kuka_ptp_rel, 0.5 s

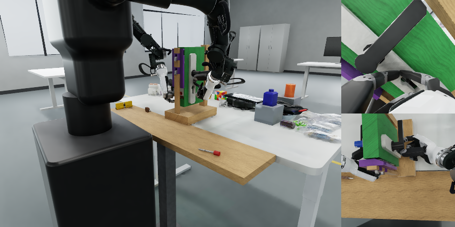R joints 75 -16 -31 59 31 22 2, 435 -12 181, -16 99 0, 70 11 -71, 0, tips -3 128 199, -4 149 204, -13 120 143, -34 125 145, -52 130 146. L joints -85 12 41 -61 -129 35 28, 420 63 98, 66 -53 -54, -68 -11 -72, 18, tips 11 117 205, 12 155 209, 20 120 144, 41 126 145, 59 131 145. Camera -231 -769 348, 55 78 -30, 81 -58 -1

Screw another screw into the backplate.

R: PTP_REL {A1 0.00, A2 0.00, A3 0.00, A4 -0.01, A5 0.00, A6 -0.05, A7 0.01}
L: PTP_REL {A1 -0.50, A2 3.08, A3 0.13, A4 -16.13, A5 0.80, A6 -19.97, A7 -18.18}
L: GRIP(0.0)
